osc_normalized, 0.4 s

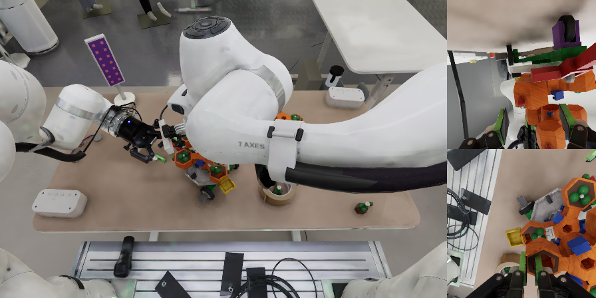R 312 29 206, 0 1 -100, 94 34 0, 13. L 390 172 119, -41 -87 -27, 91 -42 0, 72. Camera -10 -1 721, 56 2 -83, 0 -100 -2

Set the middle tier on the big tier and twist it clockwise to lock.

[-0.016, 0.029, -0.099, -0.001, -0.005, 0.016, 1.00, 0.000, 0.000, 0.000, 0.000, 0.000, 0.000, -0.64]
